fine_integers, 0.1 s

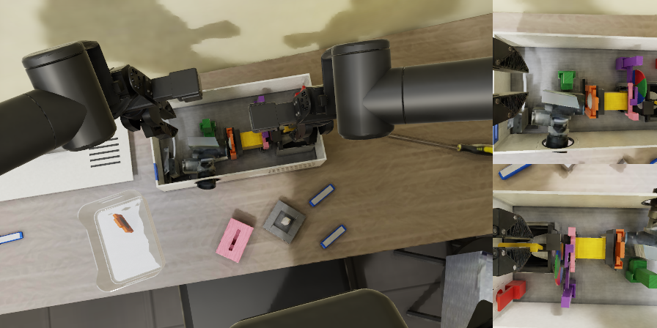R 411 -103 110, 5 13 -99, 100 2 5, 11. L 448 152 152, -1 -22 -98, -100 0 1, 26. Camera 202 34 990, 16 -3 -99, -16 -99 0
41077,-10253,11043,-21564,-22008,-1934,1142,44813,15205,15248,21077,-20999,2241,2606

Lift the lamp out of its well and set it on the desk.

41371,-10054,14178,-21574,-21993,-1960,0,44809,15217,15232,21073,-20995,2253,2542
